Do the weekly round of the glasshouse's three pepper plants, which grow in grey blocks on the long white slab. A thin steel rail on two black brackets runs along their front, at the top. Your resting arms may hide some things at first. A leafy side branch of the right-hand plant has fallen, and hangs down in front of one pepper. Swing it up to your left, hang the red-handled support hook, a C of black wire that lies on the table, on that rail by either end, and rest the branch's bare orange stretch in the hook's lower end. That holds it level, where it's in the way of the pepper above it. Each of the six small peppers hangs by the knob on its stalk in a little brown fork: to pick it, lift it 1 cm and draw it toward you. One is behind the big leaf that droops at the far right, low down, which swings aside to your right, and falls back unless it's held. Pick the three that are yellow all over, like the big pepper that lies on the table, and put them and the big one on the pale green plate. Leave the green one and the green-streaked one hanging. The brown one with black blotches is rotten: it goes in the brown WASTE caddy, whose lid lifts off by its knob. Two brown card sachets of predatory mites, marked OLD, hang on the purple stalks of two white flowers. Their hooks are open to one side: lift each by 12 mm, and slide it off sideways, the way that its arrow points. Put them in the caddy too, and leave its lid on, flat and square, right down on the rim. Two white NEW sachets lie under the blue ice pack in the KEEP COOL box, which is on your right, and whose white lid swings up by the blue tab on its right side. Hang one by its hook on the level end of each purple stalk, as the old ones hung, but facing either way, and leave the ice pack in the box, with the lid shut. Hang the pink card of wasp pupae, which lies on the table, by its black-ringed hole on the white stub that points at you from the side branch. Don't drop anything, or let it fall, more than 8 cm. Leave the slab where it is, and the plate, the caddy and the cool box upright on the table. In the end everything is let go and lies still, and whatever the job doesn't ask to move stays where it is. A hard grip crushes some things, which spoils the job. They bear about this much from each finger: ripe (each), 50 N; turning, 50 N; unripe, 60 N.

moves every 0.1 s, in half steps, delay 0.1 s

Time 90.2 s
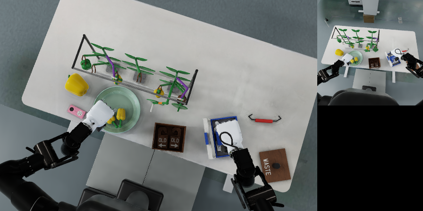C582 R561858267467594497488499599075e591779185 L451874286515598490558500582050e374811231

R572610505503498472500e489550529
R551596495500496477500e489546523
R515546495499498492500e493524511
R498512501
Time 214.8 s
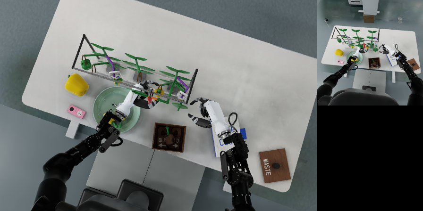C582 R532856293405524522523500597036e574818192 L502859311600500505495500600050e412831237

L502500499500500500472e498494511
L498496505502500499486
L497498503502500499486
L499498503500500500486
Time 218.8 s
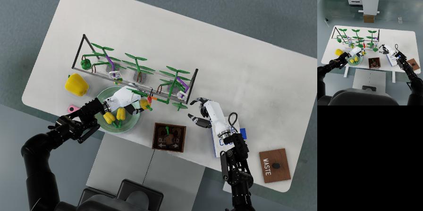C582 R532856293405524522523500597036e574818192 L489871301570565472557472578038e398811254

hold
hold
L503498501
L503498501
L502498499
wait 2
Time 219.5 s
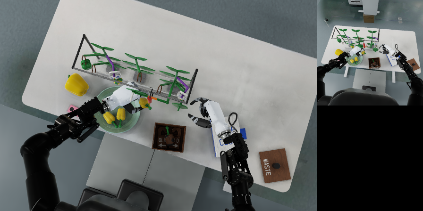C582 R532856293405524522523500597036e574818192 L488871302570566473557472577038e398810254

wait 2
L499500498503506503490e501496504
L497502491513522514490e505482513
L489506487526538527490e508466525
L475506494536550536490e510452530
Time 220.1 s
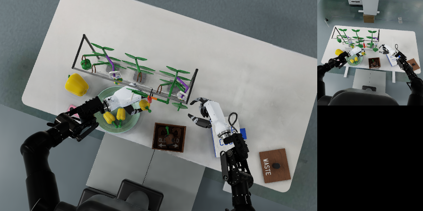C582 R532856293405524522523500597036e574818192 L488873299561573469568472568038e399808256

L453508504538554544490e511444532
L434508518538552548490e508440531
L424506530535546547490e508444525
L431498534527534537490e506454517
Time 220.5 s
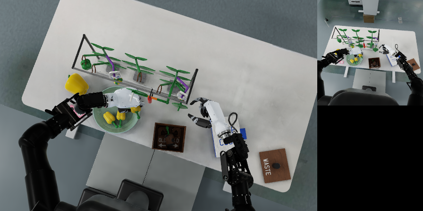C582 R532856293405524522523500597036e574818192 L476877298520595475595488529038e401798262

L454494526517518524490e503470509
L482494515508506510490e501486504
L498496505
L498500501
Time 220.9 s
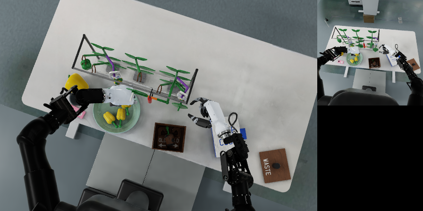C582 R532856293405524522523500597036e574818192 L469877302503599483599499516038e401793264

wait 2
L498512501
L500520500
L503522497
L503520497
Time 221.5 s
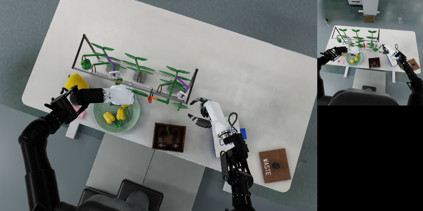C582 R532856293405524522523500597036e574818192 L468879302503599484599500517038e402794264

L501516497
L501514496
L501508496498500501514
L501504496498500501513
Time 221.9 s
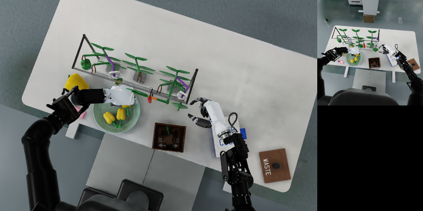C582 R532856293405524522523500597036e574818192 L469882302503599484599500517038e404796263

L501502497500500500507
hold
hold
hold
